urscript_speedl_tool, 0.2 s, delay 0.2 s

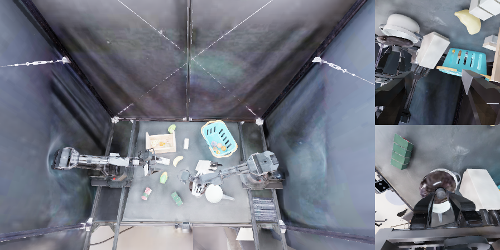R 82 1149 144, -7 100 3, 35 0 94, 27. L -153 1098 260, 89 45 5, -18 23 96, 64. Camera 1258, 1 90 44, 100 -1 0

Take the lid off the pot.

speedl(in_tool([-0.108, -0.260, 0.050, 0.03, 0.00, -0.36]), a=5) # right
rq_move(255) # right
speedl(in_tool([0.000, 0.000, 0.000, 0.00, 0.00, 0.00]), a=5) # left
rq_move(0) # left
